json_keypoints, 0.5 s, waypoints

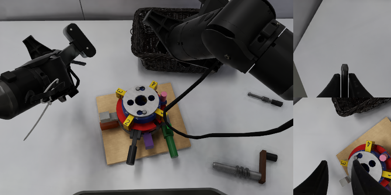R 323 -36 304, 55 28 -79, -30 -81 -50, 24. L 371 211 187, 65 26 -72, -50 -57 -65, 6. Camera -9 9 698, 50 -1 -87, -1 -100 1
{"right": {"points": [257.1, -69.6, 398.5, 330.0, -18.3, 315.2, 316.7, -54.4, 293.1]}, "left": {"points": [292.6, 179.9, 272.7, 364.1, 203.2, 178.3, 377.0, 218.0, 195.3]}}

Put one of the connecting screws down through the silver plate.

{"right": {"points": [257.5, -70.9, 397.9, 330.3, -19.3, 314.7, 318.7, -56.3, 293.3]}, "left": {"points": [290.3, 141.8, 273.2, 369.0, 168.5, 186.0, 382.7, 167.7, 200.5]}}
